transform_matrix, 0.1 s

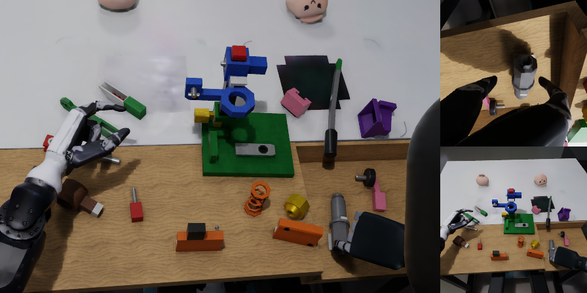R 325 -200 -5, 44 -9 -89, 20 98 0, 51, tips -3 89 170, -5 157 186, -16 93 120, -33 96 122, -55 97 120. L 489 221 159, 19 -98 -2, 97 19 15, 31, tips 0 110 158, 0 164 168, 8 104 106, 27 105 107, 46 109 110. Camera 3 195 849, 53 -16 -83, -9 -99 13
right matrix: -0.876 0.199 0.439 0.325 0.177 0.980 -0.092 -0.200 -0.448 -0.003 -0.894 -0.005; gripper: 0.051; thumb: -0.003 0.089 0.170; index: -0.005 0.157 0.186; middle: -0.016 0.093 0.120; ring: -0.033 0.096 0.122; little: -0.055 0.097 0.120
left matrix: 0.145 0.971 0.190 0.489 0.045 0.185 -0.982 0.221 -0.988 0.150 -0.017 0.159; gripper: 0.031; thumb: 0.000 0.110 0.158; index: 0.000 0.164 0.168; middle: 0.008 0.104 0.106; ring: 0.027 0.105 0.107; little: 0.046 0.109 0.110

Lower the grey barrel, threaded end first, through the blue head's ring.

right matrix: -0.875 0.198 0.441 0.325 0.176 0.980 -0.092 -0.200 -0.451 -0.003 -0.893 -0.005; gripper: 0.058; index: -0.005 0.156 0.186
left matrix: 0.133 0.974 0.182 0.490 0.042 0.178 -0.983 0.222 -0.990 0.138 -0.018 0.161; gripper: 0.037; thumb: 0.000 0.111 0.158
